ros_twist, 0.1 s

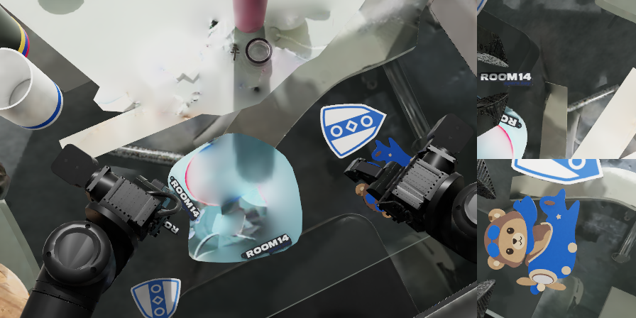R 167 -203 8, 0 -1 -100, -91 -41 0, 95. L 313 161 33, 0 1 -100, 51 -86 0, 36. Camera 201 54 981, 14 -7 -99, -44 -90 0

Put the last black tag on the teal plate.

right_twist: {linear: {x: 0.000, y: 0.000, z: 0.000}, angular: {x: 0.00, y: 0.00, z: 0.00}}
right_gripper: {position: 0.095}
left_twist: {linear: {x: 0.001, y: 0.000, z: -0.034}, angular: {x: 0.00, y: 0.00, z: 0.00}}
left_gripper: {position: 0.036}
